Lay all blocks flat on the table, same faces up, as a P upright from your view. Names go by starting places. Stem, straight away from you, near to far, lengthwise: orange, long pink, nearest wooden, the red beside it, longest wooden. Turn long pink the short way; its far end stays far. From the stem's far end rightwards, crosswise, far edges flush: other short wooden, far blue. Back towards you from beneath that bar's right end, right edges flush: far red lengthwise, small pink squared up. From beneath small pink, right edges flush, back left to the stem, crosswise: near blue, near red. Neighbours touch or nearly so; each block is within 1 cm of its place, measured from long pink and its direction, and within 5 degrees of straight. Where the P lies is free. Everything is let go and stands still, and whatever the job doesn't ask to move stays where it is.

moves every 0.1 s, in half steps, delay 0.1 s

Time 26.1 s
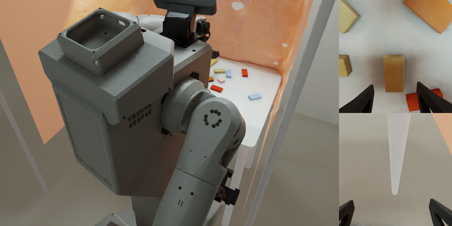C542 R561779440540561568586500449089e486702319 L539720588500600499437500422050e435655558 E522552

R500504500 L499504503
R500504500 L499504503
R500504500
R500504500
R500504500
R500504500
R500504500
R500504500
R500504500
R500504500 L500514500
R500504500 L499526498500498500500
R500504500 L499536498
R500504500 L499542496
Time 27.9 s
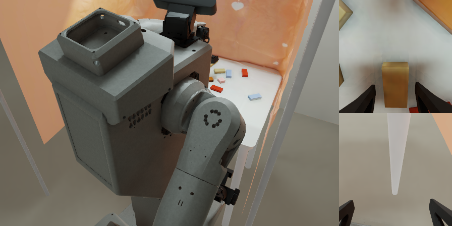C542 R561779440540561568586500449089e486702319 L539727589500600500438500421047e436658558 E522552

R500504500 L501508497500500500495
R500504500 L499508498500500500492
R500504500 L499508498500500500492
R500504500 L499508498500500500492
R500504500 L499506498500500500492
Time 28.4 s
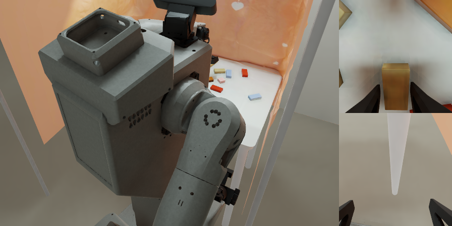C542 R561779440540561568586500449089e486702319 L539728589500600500438500421033e436658558 E522552

R500504500 L500504500500500500492
R500504500 L500504500500500500492
R500504500 L500504500500500500492
R500504500 L500504500500500500495
R500504500 L500504500500500500495
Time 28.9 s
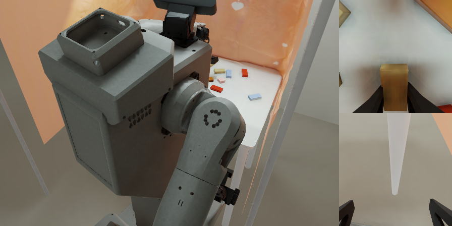C542 R561779440540561568586500449089e486702319 L539728589500600500438500421026e436658558 E522552

R500504500 L500490500500500500506
R500504500 L500476500
R500504500 L498462501500504500500
R500504500 L496452501500508500500
R500504500 L487456498502520499500
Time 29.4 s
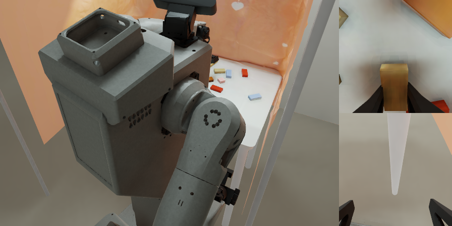C542 R561779440540561568586500449089e486702319 L538724587499600498436498423026e434656558 E522552

R500504500 L478464493502530499500
R500504500 L464478483502544499500
R500504500 L455490480500556500500
R500504500 L449498475500564500500
R500504500 L447498474500566500500
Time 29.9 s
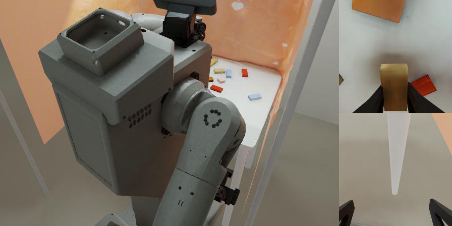C542 R561779440540561568586500449089e486702319 L532718583500600499413500452027e427652558 E522552

R500504500 L446498472500566500500
R500504500 L446496472502568499500
R500504500 L449500475502564499500
R500504500 L449502475500562500500
R500504500 L457506479500552500500
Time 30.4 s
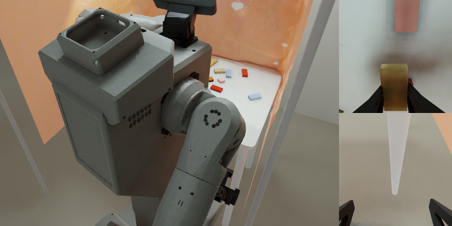C542 R561779440540561568586500449089e486702319 L519718575499600499401500515027e414650554 E522552

R500504500 L463508483502544499500
R500504500 L475510488502534499500
R500504500 L480512490500524500500
R500504500 L487510494500514500500
R500504500 L490510497500508500500
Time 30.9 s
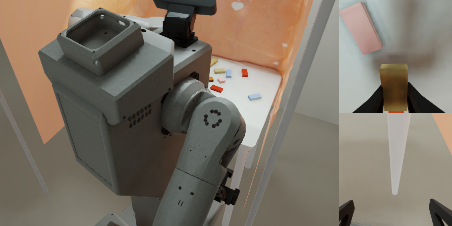C542 R561779440540561568586500449089e486702319 L513719572500600500409500541027e408649552 E522552

R500504500 L496506499
R500504500 L496504501
R500504500 L498504501
R500504500 L498504501
R500504500 L498504501
R500504500 L498504501
R500504500 L498504501
R500504500
R500504500
R500504500
R500504500
R500504500
R500504500
R500504500 L503516503498502501500
R500504500 L504528505496504499500
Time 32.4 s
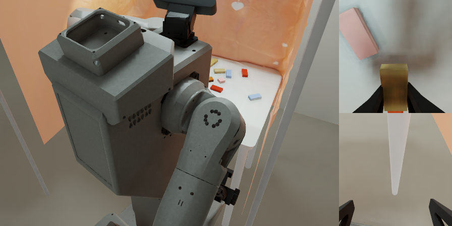C542 R561779440540561568586500449089e486702319 L512720571500600500410500543027e407649552 E522552

R500504500 L505536509
R500504500 L506538513
R500504500 L508530512
R500504500 L510524509
R500504500 L506518504
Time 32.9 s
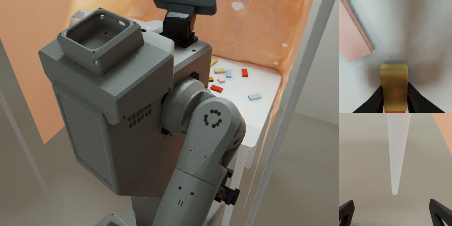C542 R561779440540561568586500449089e486702319 L513726574500600499410501544027e409651552 E522552

R500504500 L503514501
R500504500 L501510497500500500514
R500504500 L502508499500500500511
R500504500 L502506499500500500508
R502504499 L502506499
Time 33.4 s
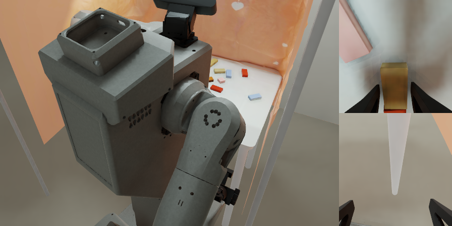C542 R561779440540561568586500449089e486702319 L514727574500600499410501544037e409651552 E522552

R500504500 L502506499
R500504500 L502506499
R500504500 L502506499
R500504500 L502504499
R500504500
R500506500
R500504500 L500504500
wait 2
R500504500
R500504500 L500504500
R500504500
R500504500 L500504500
R500504500
R500504500
R500504500 L500490500
R500504500 L500478500
R500504500 L501464496500496500500
R500504500 L502456489500492500500
R500504500 L506460468502480499500
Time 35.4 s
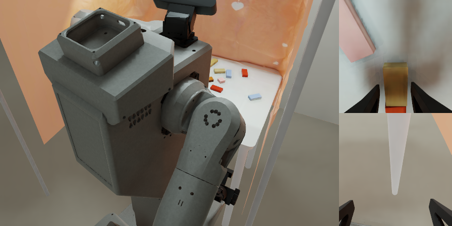C542 R561779440540561568586500449089e486702319 L514723573499600498409500542037e409650553 E522552

R500504500 L508470449504470499500
R500504500 L509490429502464499508
R500504500 L507502423500462500508
R500504500 L504510439500470500505
R500504500 L505514452500480500500
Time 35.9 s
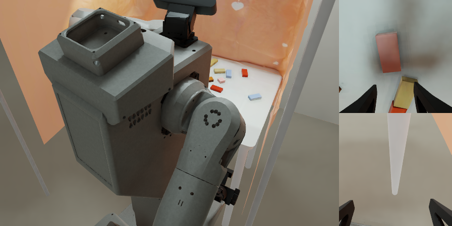C542 R561779440540561568586500449089e486702319 L516719558500600500401500513044e409649552 E522552

R500504500 L503512472500488500500
R500504500 L500510483500494500500
R500504500 L500506494
R500504500 L501506496
R500504500 L499504498
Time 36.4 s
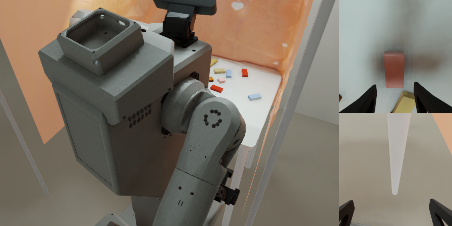C542 R561779440540561568586500449089e486702319 L516720555500600500400500506045e409651552 E522552

R500504500 L499504498
R500504500
R500504500 L499504498
R500504500
R500504500 L500504500
hold
R500504500 L500504500
R500504500 L500504500
R500504500
R500504500 L500504500
R500504500 L500514500
R500504500 L503526501
R500504500 L502536499
R500504500 L501538497
R500504500 L500532500
R500504500 L500526500
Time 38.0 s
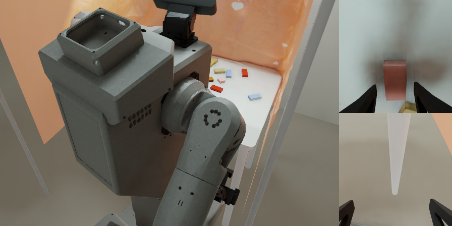C542 R561779440540561568586500449089e486702319 L516726554500600500400500507045e409652552 E522552

R500504500 L501518502
R500504500 L501516502
R500504500 L501510502500498500495e501516497
R500504500 L500508500500498500495e499516498
R500504500 L499510498500500500492
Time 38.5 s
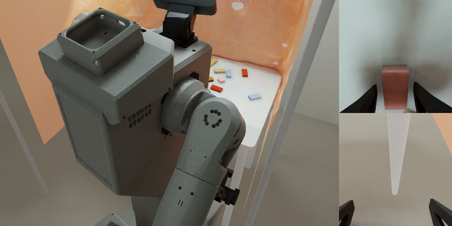C542 R561779440540561568586500449089e486702319 L517728554501600500400501506040e410654552 E522552

R500504500 L497508499501500502492
R500504500 L501504502500500500492
R500504500 L503502501500500500492
R500504500 L503504501500500500492
R500504500 L503502501500500500492
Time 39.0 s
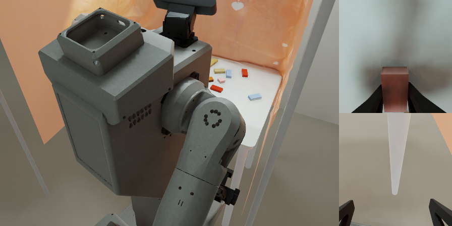C542 R561779440540561568586500449089e486702319 L516728554500600500400500506028e410654552 E522552

R500504500 L500504500500500500492
R500504500 L500504500500500500495
R500504500 L500504500500500500506
R500504500 L500490500
R500504500 L500476500
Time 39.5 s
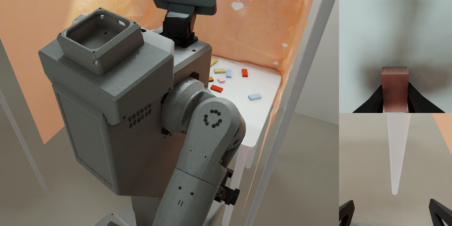C542 R561779440540561568586500449089e486702319 L516728554500600500400500506027e410654552 E522552

R500504500 L499464503500504500500
R500504500 L499456504500508500500
R500504500 L494462508502518499500
R500504500 L491472511501528497500
R500504500 L489490512500536500500
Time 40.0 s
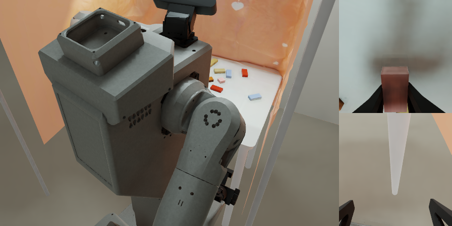C542 R561779440540561568586500449089e486702319 L516720555500600499402500519027e409652552 E522552

R500504500 L489502517500538500500
R500504500 L492510513500530500500
R500504500 L493512511500522500500
R500504500 L492512507500512500500
R500504500 L495510504500506500500
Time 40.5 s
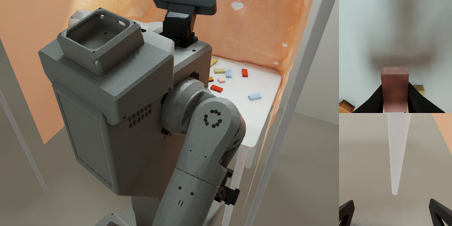C542 R561779440540561568586500449089e486702319 L515720557500600499409500542027e407651552 E522552

R500504500 L494508502
R500504500 L496508501
R500504500 L496506501
R500504500 L498506501
R500504500 L498506501
R500504500 L498506501
R500504500 L498504501
R500504500
R500504500 L500504500
R500504500 L500504500
R500504500
R500504500 L500504500
R500504500 L500504500
R500504500 L500504500
R500504500 L490506501
R500504500 L479510501
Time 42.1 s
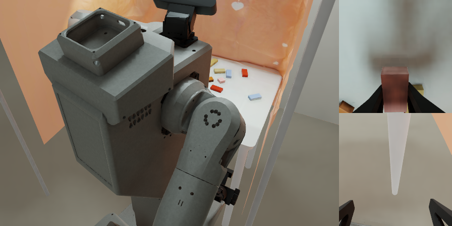C542 R561779440540561568586500449089e486702319 L514720558500600500410500543027e406650551 E522552

R500504500 L461518505
R500504500 L453526504502500499500
R500504500 L467532507
R500504500 L485534512
R500504500 L503528509
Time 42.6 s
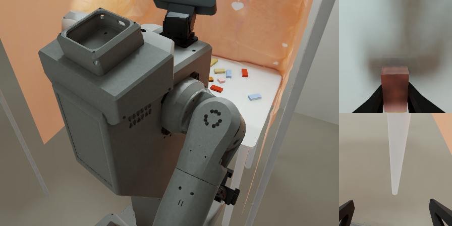C542 R561779440540561568586500449089e486702319 L506725560501600501409500542027e400650548 E522552

R500504500 L507524508
R500504500 L504518501
R500504500 L502514499
R500504500 L501510497500500500514
R500504500 L502506499500500500510
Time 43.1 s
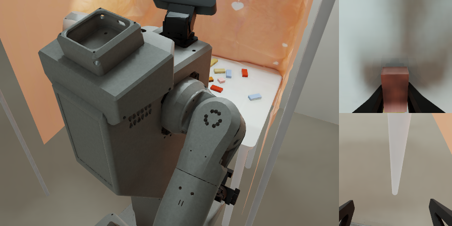C542 R561779440540561568586500449089e486702319 L507727561501600501409500542030e401651549 E522552

R500504500 L501506497500500500506
R500504500 L501506497
R500504500 L501506497
L502504499
R500504500 L502504499
R500504500 L502504499
R500504500 L500504500
R500504500
R500504500
R500504500
R500504500 L500504500
R500504500 L500504500
R500504500 L500504500
R500504500 L500504500
R500504500 L500504500
hold
R500504500
R500504500 L500490500
R500504500 L500476500
R500504500 L504462501498496501500
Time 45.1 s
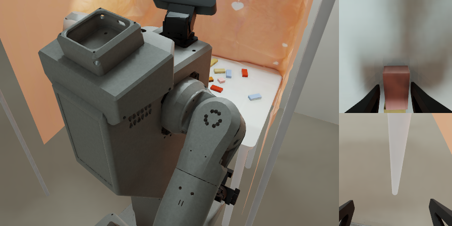C542 R561779440540561568586500449089e486702319 L507727561500600500409500542037e402651549 E522552

R500504500 L513452500498492501500
R500504500 L530456500494478502500
R500504500 L544466493490466501500
R500504500 L567482486484452501509
R500504500 L579490484482442502509
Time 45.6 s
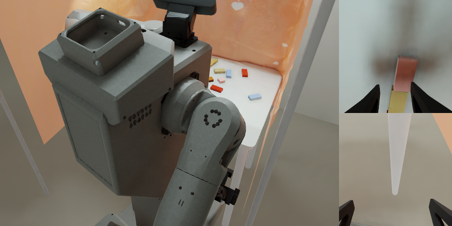C542 R561779440540561568586500449089e486702319 L513718559498600492402500519040e407650551 E522552

R500504500 L589498482479434501506
R500504500 L594500478476432498500
R500504500 L595502480475428494500
R500504500 L592506479477428493500
L583512478478432491500
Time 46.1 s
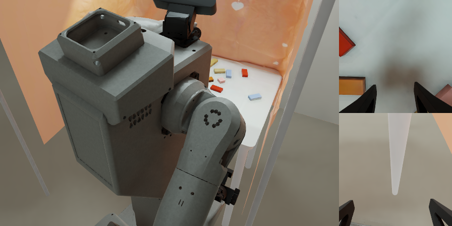C542 R561779440540561568586500449089e486702319 L534716555511596476407501462045e420655555 E522552

R500504500 L581512479479434488500e523556492
R500504500 L567518479483444489500e515558489
R500504500 L559526480484448491500
R500504500 L542530479487464494500
R500504500 L528526482492476494500
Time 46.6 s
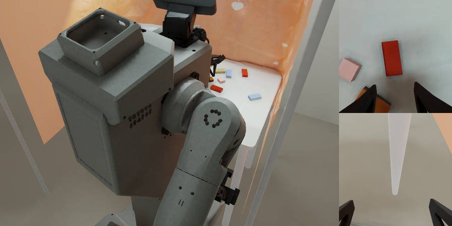C542 R561779440540561568586500449089e486702319 L552718551535590474440500420045e425664554 E522552

R500504500 L518516492496484495500
R500504500 L511510494497492497500
R500504500 L503506497
hold
R500504500
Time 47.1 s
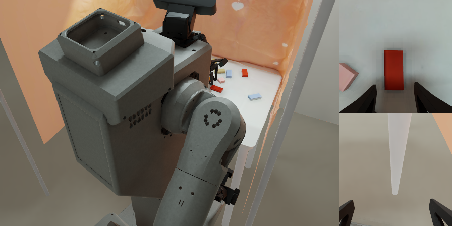C542 R561779440540561568586500449089e486702319 L555720551539588475447500415045e426669552 E522552

R500504500
R500504500
R500504500
hold
R500504500
R500504500
R500504500
R500504500
R500504500
R500504500
L506510498
R500504500 L511516496
R500504500 L514526491
R500504500 L514534491
L509536490
R500504500 L508534491
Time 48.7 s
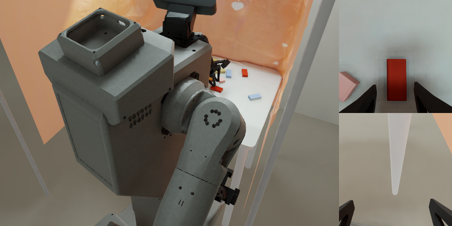C542 R561779440540561568586500449089e486702319 L558723549540588475447500415045e428671552 E522552

R500504500 L506526492
R500504500 L505522496
R500504500 L501518497e503498503
R500504500 L501516497e502494506
R500504500 L499508498500502500495
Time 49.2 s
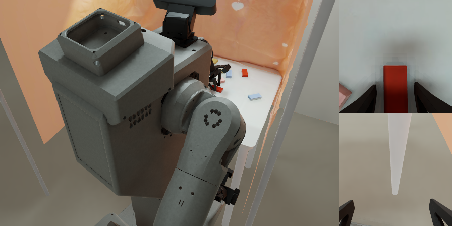C542 R561779440540561568586500449089e486702319 L559728547539588475446500416045e430672552 E522552

R500504500 L501502504502500499495
R500504500 L499504503500500500492
R500504500 L498506501500500500492
R500504500 L498506501500500500492
R500504500 L498504501500500500492
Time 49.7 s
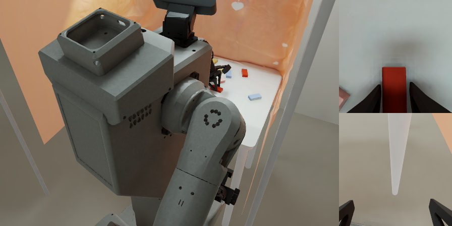C542 R561779440540561568586500449089e486702319 L559728548540588475446500416031e430671552 E522552

R500504500 L498504501500500500492
R500504500 L500504500500500500492
L500504500500500500492
R500504500 L500504500500500500495
R500504500 L500504500500500500495
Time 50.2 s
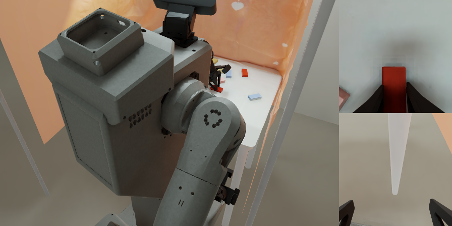C542 R561779440540561568586500449089e486702319 L559728548540588475446500416026e430671552 E522552

R500504500 L500490500500500500506
R500504500 L500478500
R500504500 L494464508
R500504500 L492454513
R500504500 L479458531502496499500
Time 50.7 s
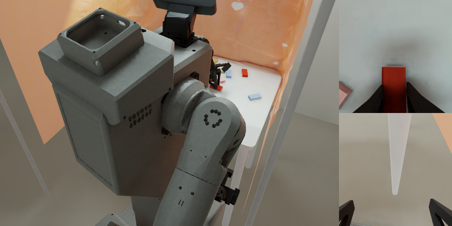C542 R561779440540561568586500449089e486702319 L558722548539588474446500416026e428669553 E522552

R500504500 L468468543502494499500
R500504500 L447484560501490502500
R500504500 L436492573500490500500
R500504500 L430500581500488500500
L428506586501488502500
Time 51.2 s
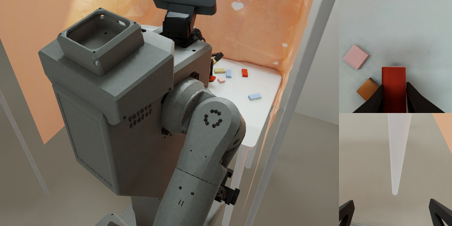C542 R561779440540561568586500449089e486702319 L547716562542588477451501413026e419663552 E522552

R500504500 L434512573501490502500
R500504500 L444516559500490500500
L460518543500492500500
L469518532
R500504500 L481512519
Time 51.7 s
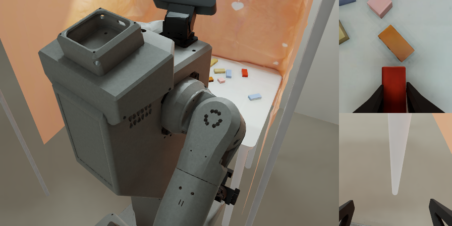C542 R561779440540561568586500449089e486702319 L535719575543588480457501410026e410660550 E522552

L489510512
R500504500 L495508504
R500504500 L498506501
R500504500 L498506501
L498506501
R500504500 L500506500
R500504500 L500504500
R500504500 L500504500
hold
R500504500 L500504500
R500504500 L500504500
R500504500 L500504500
R500504500 L500504500
R500504500 L500504500
L500504500
L494512502
L487518505
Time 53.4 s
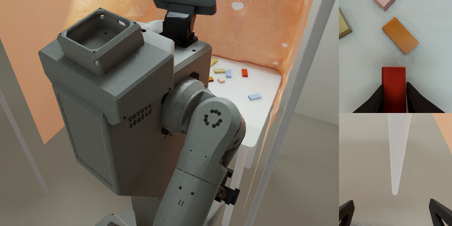C542 R561779440540561568586500449089e486702319 L534719576543588480457501410026e409660550 E522552

R500504500 L482528508
R500504500 L478534510
L482534508
L483530506
L489522506
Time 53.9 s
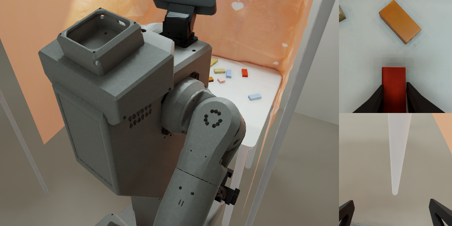C542 R561779440540561568586500449089e486702319 L530725578543588480457500410026e407661549 E522552

L493518504
L497514503
R500504500 L498512501
L498508501501500502514
R500504500 L500508500501500502511
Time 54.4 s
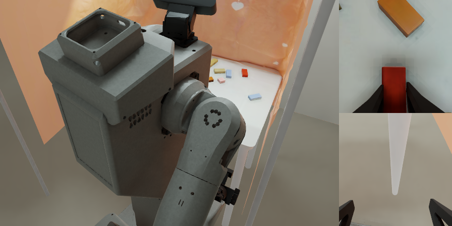C542 R561779440540561568586500449089e486702319 L529727579543588480457500410030e407661549 E522552

L500506500500500500507
L500504500
R500504500
R500504500 L502504499
L502504499
R500504500
hold
R500504500
R500504500
R500504500
R500504500
R500504500
hold
R500504500
R500504500
R500504500
hold
L501490502
R500504500 L501476502
R500504500 L506464498500496500500
R500504500 L509452497502490499500
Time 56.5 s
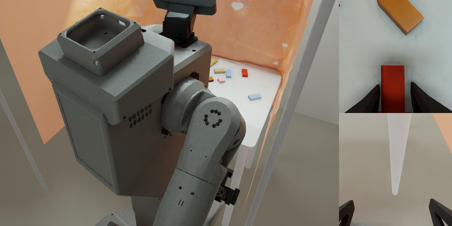C542 R561779440540561568586500449089e486702319 L529725579542589480458499409037e407661549 E522552

R500504500 L525456487502476499500
R500504500 L535468479500464500500
R500504500 L549488464497450499509
L560506448497440499509
L557526438494442502506
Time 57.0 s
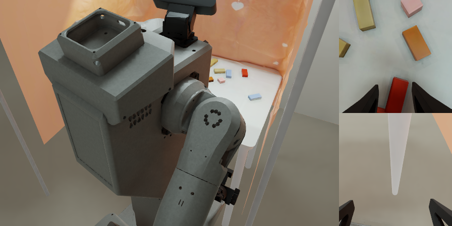C542 R561779440540561568586500449089e486702319 L537715578548588496488503401042e407661549 E522552

L556524443495440504500e544480525
R500504500 L555500464501444502500e547482526
R500504500 L552494474503446501500e548490524
L536506471501458504500e541490520
R500504500 L524514471499470504500e533490516
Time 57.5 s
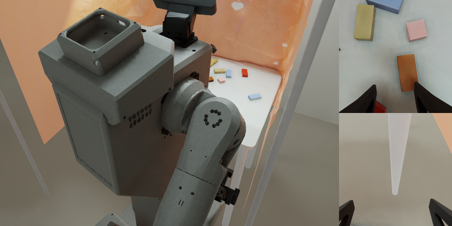C542 R561779440540561568586500449089e486702319 L546718571548587511522501402045e413660551 E522552

R500504500 L516508478499484504500e523494511
L512494492
L508488506
L502498506
R500504500 L499502504
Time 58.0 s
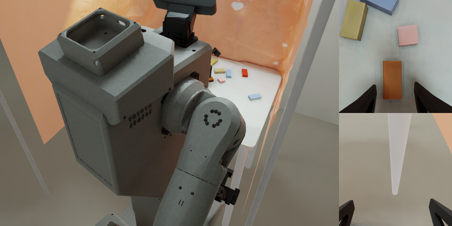C542 R561779440540561568586500449089e486702319 L549719566545588513528500404045e417659553 E522552

R500504500 L499502503
R500504500
R499504498
R499504498
R500504500
R499506498
R500504500
L500504500
hold
R500504500 L505512502
R499504498 L510522505
R500504500 L514528504
R500504500 L516530497e518490511
R500504500 L513528494e517482511
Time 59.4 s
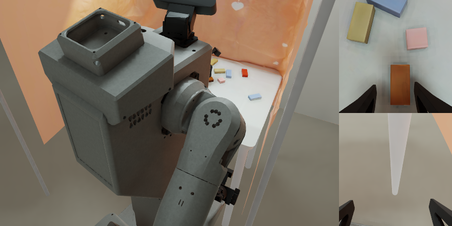C542 R561779440540561568586500449089e486702319 L549723568545588514529501404045e418659553 E522552

R500504500 L513516500
R500504500 L519494513
R500504500 L515502506
R500504500 L508514497
L504516494e508494506
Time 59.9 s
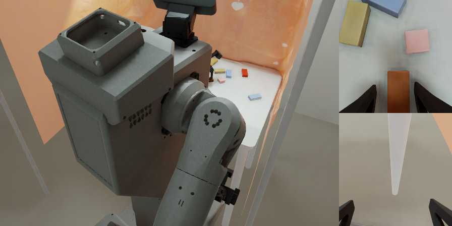C542 R561779440540561568586500449089e486702319 L551725569545588515528501404045e420657555 E522552

L502516495e506492504
R500504500 L506506498
L500500500500500500500 B500500500
R500504500 L500500500500500500500
R500504500
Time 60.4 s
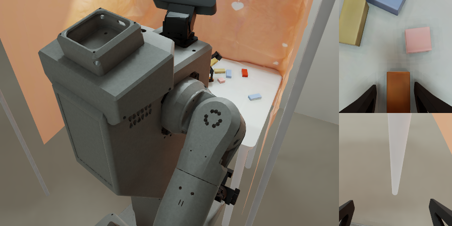C542 R561779440540561568586500449089e486702319 L551726569545588515528502404045e421656555 E522552

R500504500
R500504500 L499506498
R500504500 L503508497
R500504500 L507508496497502499500
R500504500 L506508494497502499495
L505506496497500499495
L502504499500500500492
R499504498 L502504499500500500492
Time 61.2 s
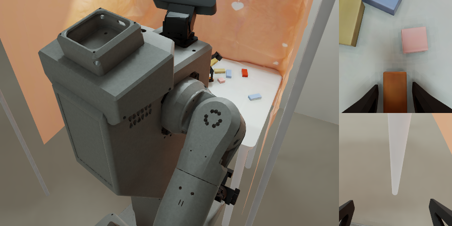C542 R561779440540561568586500449089e486702319 L552726568545588513528500404039e421656555 E522552

R500504500 L502504499500500500492
R500504500 L502506499500500500492
R500504500 L502504499500500500492
R500504500 L502504499500500500492
L500504500500500500492
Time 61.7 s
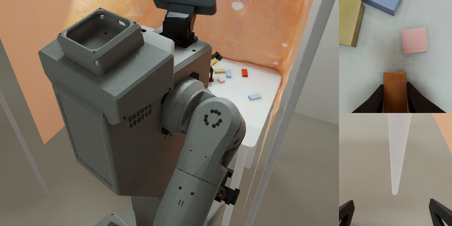C542 R561779440540561568586500449089e486702319 L552726568545588513527500404027e421656555 E522552

L500504500500500500495
R500504500 L500504500500500500495
R500504500 L500492500500500500506
R500504500 L500478500
L496466499499504498500
